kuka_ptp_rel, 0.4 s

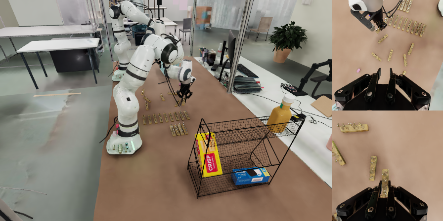R joints 12 29 27 -117 -19 142 -16, 464 -150 67, -1 0 -100, 92 -39 -2, 22. L joints -25 -7 -27 -127 -7 128 24, 325 92 289, 3 -12 -99, -95 -32 1, 34. Camera 41 -1402 865, 17 81 -57, 98 -21 0

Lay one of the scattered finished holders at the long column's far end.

R: PTP_REL {A1 -9.06, A2 0.85, A3 -0.24, A4 -2.23, A5 -1.00, A6 2.47, A7 -21.68}
R: GRIP(0.5)
L: PTP_REL {A1 -6.10, A2 12.72, A3 -3.95, A4 5.25, A5 10.75, A6 5.90, A7 -11.19}
L: GRIP(33.8)
